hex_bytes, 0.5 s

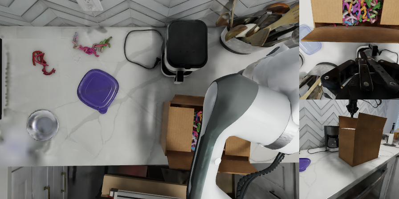R 250 626 54, -1 100 -1, -100 -1 5, 0. Camera 967, 3 100 3, 100 -3 0

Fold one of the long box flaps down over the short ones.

B387FC8E3802801801FFF
